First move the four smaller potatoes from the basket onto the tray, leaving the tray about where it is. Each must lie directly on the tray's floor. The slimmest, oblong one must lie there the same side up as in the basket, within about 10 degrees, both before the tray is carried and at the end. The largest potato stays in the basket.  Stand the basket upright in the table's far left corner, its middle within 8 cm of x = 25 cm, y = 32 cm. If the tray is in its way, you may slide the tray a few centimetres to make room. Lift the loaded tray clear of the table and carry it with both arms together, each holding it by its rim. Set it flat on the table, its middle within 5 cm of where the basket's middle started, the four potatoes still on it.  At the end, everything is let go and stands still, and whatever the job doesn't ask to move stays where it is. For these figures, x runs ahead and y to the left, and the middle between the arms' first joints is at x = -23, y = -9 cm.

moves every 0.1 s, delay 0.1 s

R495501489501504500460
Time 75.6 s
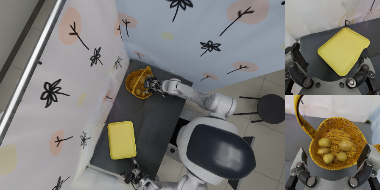C584 R501794302418556515518500598121e620788268 L469788162424530558561503579121e593772126

R491501477501508501460
R485503457501511504460
R483508448502514506460
R487512445500511507471
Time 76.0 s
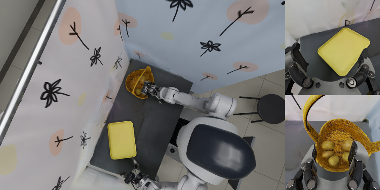C584 R496795292420550534537497593063e619788258 L469788162424530558561503579121e593772126

R493513451499509508486
R491515472500506505500
R486517488499502501500
R490508500
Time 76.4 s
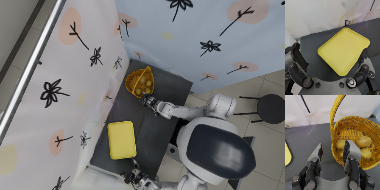C584 R492800280420544541545500589049e619787247 L469788162424530558561503579121e593772126

R496501501
hold
hold
hold
R493504505500500501489
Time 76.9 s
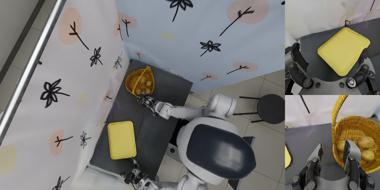C584 R490801280420544541546500589049e617787247 L469788162424530558561503579121e593772126

R485508509500500501489
R480512512501500500493
R477512513
R481511512
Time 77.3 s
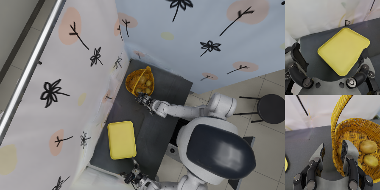C584 R483806284420543541546500589039e611788249 L469788162424530558561503579121e593772126

R485508510
R492504505
R497501501
hold
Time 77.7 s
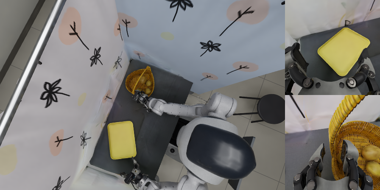C584 R479808287420543542546500589039e607788250 L469788162424530558561503579121e593772126

hold
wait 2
R499500499500500500461
R500500499500500500461
R500499500500500500475
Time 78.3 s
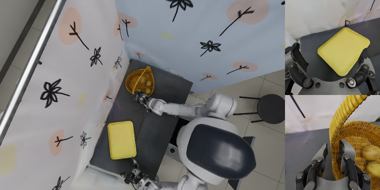C584 R479808286420543541546500589016e607788250 L469788162424530558561503579121e593772126

R500500500500500500494
R500500500500500500494
R500500500500500500494
R496500499500504500494
R491500497500508499494
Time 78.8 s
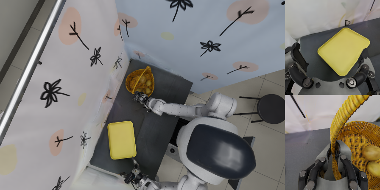C584 R479808286421543543547500588007e606788249 L469788162424530558561503579121e593772126

R485499493499511500494
R481499491499513500494
R482500491499511500494e471495497
R485499491499507500494e477496503
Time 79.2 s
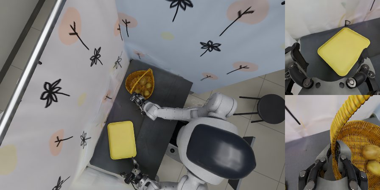C584 R473808286431544557564500577007e596786245 L469788162424530558561503579121e593772126

R491499495
R496499497
R498499498
R499499498
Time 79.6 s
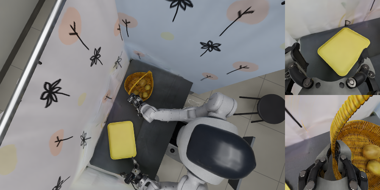C584 R471808284432544559566500575007e592785245 L469788162424530558561503579121e593772126

R499499498
R499500498
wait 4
R499500500500500501540
R499500500500500501540
R501501501500500499540
R501501501500501499538
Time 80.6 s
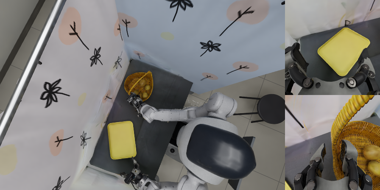C584 R471808284432544559565500576042e592785245 L469788162424530558561503579121e593772126

R500500501500501500525
R500500500500500500512
hold
hold
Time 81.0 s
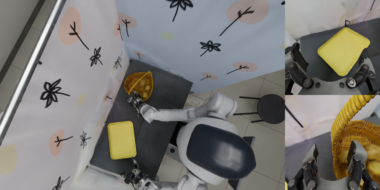C584 R471808284432544559566500575073e592785245 L469788162424530558561503579121e593772126

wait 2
R503498499
R505497496
R510496493499498500500
R514496491498496499500
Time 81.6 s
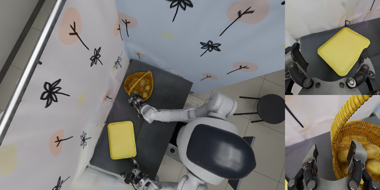C584 R473806283432544558565501576073e594786245 L469788162424530558561503579121e593772126

R517500497495492498500
R518506503492488496500
R519513514491485495500e525508533
R517518519489483494500e522507539
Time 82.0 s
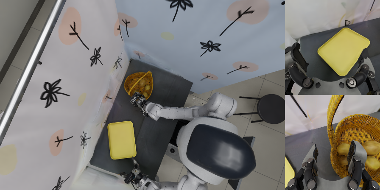C584 R479809281425554538550508586073e602788251 L469788162424530558561503579121e593772126

R517521521489483493500
R517521518487485492500
R516522517486486491500
R513521519486486491500
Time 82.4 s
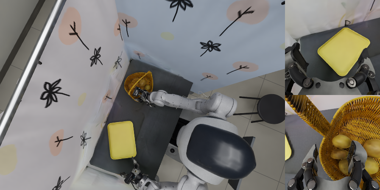C584 R485817284426566510530521593073e606789262 L469788162424530558561503579121e593772126

R504516520488488491500
R496510520490489491500
R486500513493491493500
R481495510495494494500
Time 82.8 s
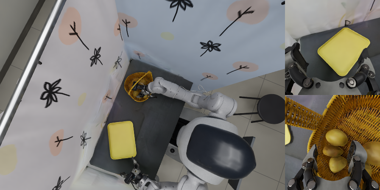C584 R487823289436575484516534593073e600787273 L469788162424530558561503579121e593772126

R487495504497496497500
R494497503e495497509
Re502499505
hold
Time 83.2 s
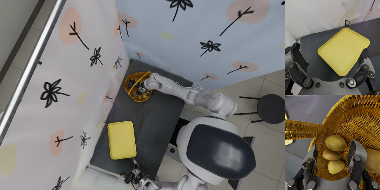C584 R483822291440577478513537592073e592785278 L469788162424530558561503579121e593772126

hold
hold
R500509498501500502500
R500518496502500503500
R503527493502500501500
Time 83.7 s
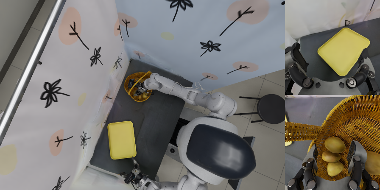C584 R482824291437575480512535593073e593785278 L469788162424530558561503579121e593772126

R502527492
R501522493
R501517495
R501509496
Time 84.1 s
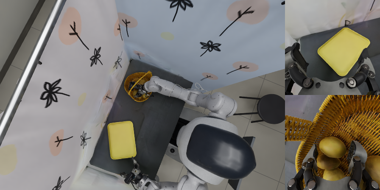C584 R482833289437575481513534593073e595786276 L469788162424530558561503579121e593772126

R501504497
hold
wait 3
R500501500500500501494
R500501500500500501494
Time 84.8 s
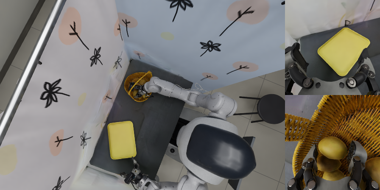C584 R482834289437575480512535593071e595786276 L469788162424530558561503579121e593772126

R501501500500500500488
R501500500500500500488
R501500500500500500488
R500500500500500500494
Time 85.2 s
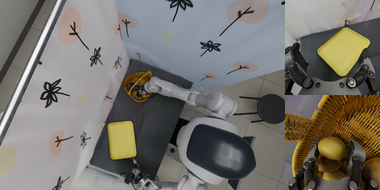C584 R482834288437575480512535593067e595786276 L469788162424530558561503579121e593772126

R500500500500500500494
R501495501500500500494
R502491502500500500504
R504483505501500502500
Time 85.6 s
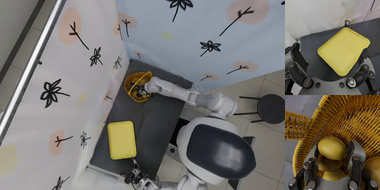C584 R483833288437575480512535593067e596786276 L469788162424530558561503579121e593772126

R507478506501500503500
R514471502502499505500
R520465499503499506500
R518467484502499505500
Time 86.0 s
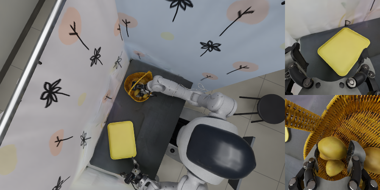C584 R487823289434572481509533594067e601787275 L469788162424530558561503579121e593772126

R512470471501499504500
R501474452500497502500
R491477441499497501500e495501490
R477484437498496501500e482500491
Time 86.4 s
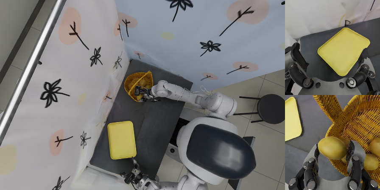C584 R491813276432571481507532594067e605788271 L469788162424530558561503579121e593772126

R469490441500495501500
R462498444499496501500
R458504444498496501500
R458510446499496500500
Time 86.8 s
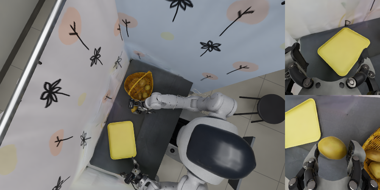C584 R479812253433570477503534594067e595787265 L469788162424530558561503579121e593772126

R459512447499496501500
R459513448498496502500
R460513448498496501500
R460510447499496501500
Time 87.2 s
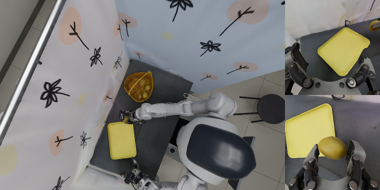C584 R462818232434569472498535593067e581783257 L469788162424530558561503579121e593772126

R459506447499496502500
R466509456499496502500e462474491
R473513465499497501500e466474496
R484518484
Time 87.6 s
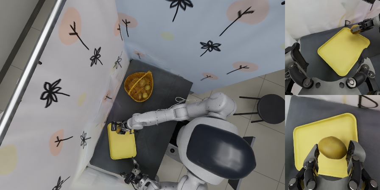C584 R447824212433567467493538592067e566774251 L469788162424530558561503579121e593772126

R492518491
R496510496
R498502499
R497496500
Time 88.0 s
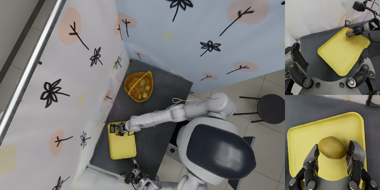C584 R445830210434568468492537593067e561770249 L469788162424530558561503579121e593772126

R498497500
R498497499
R498497499
R499498500
hold
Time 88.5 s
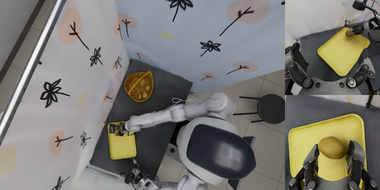C584 R445829210434567467492537593067e561769249 L469788162424530558561503579121e593772126

hold
hold
hold
R499507501
R498514503500501500500
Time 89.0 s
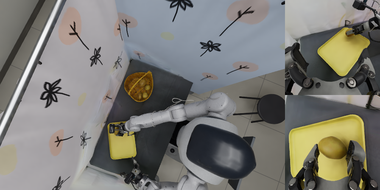C584 R444830210433567467492537593067e560769249 L469788162424530558561503579121e593772126

R499515503
R500512501
R499505500
hold
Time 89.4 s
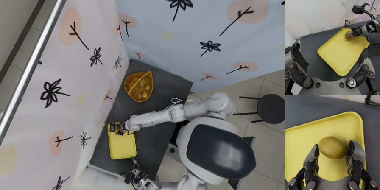C584 R444835211433567468493537593067e559768249 L469788162424530558561503579121e593772126

hold
hold
hold
R500500499500501500514
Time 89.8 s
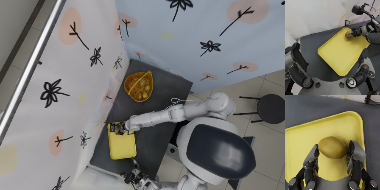C584 R444835211433567468493537593067e559767249 L469788162424530558561503579121e593772126

R500500499500501500509
R501500500500500500505
hold
R501502501
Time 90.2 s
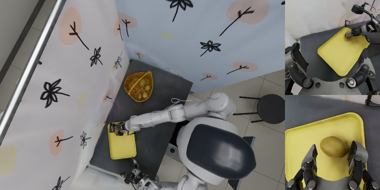C584 R444834210433567468493537593076e559767249 L469788162424530558561503579121e593772126

R501502500
R502498501
R503493503
R506487508
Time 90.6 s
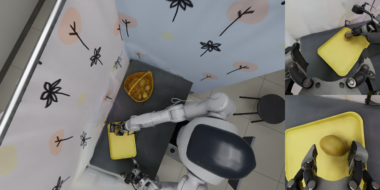C584 R445833211433567468493537593076e561769250 L469788162424530558561503579121e593772126

R510484511
R519481524
R529479535500499501500e534527536
R536481546500499501500e539526543
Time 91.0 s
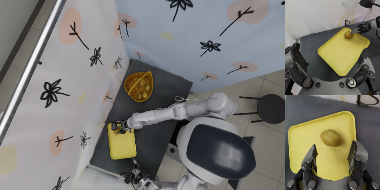C584 R452824219433567467493539592076e570777257 L469788162424530558561503579121e593772126

R540484553501498501500
R540482554
R540479554
R540479553
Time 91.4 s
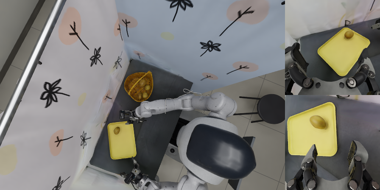C584 R468816239434566465490538592076e586784272 L469788162424530558561503579121e593772126

R540481553501501501500
R541488554501503501500
R541495554500503501500e545501518
R533510552498502499500e536499514
